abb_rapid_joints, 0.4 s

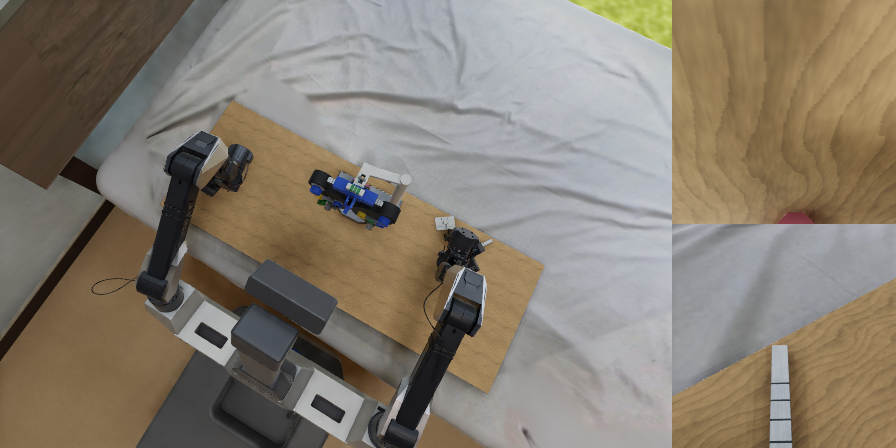R joints 5 140 -78 -28 -28 30, 529 -357 35, 59 -39 -71, -57 -82 -1, 10. L joints 8 135 -62 -1 43 90, 323 498 29, -8 71 -70, -99 -12 0, 13. Camera 148 -81 1229, 20 11 -97, 49 -87 0
T_ROB_R: MoveAbsJ [5.1,140.4,-78.1,-27.8,-27.6,30.2], vmax, fine, tool0;
T_ROB_R: g_MoveTo 9.8;
T_ROB_L: MoveAbsJ [8.1,135.1,-61.5,-1.0,42.8,90.3], vmax, fine, tool0;
T_ROB_L: g_MoveTo 13.1;

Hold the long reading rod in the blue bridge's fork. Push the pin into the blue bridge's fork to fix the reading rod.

T_ROB_R: MoveAbsJ [5.1,139.4,-78.5,-26.2,-27.7,30.0], vmax, fine, tool0;
T_ROB_R: g_MoveTo 0.0;
T_ROB_L: MoveAbsJ [8.1,133.8,-61.3,-0.2,42.8,90.3], vmax, fine, tool0;
T_ROB_L: g_MoveTo 0.0;
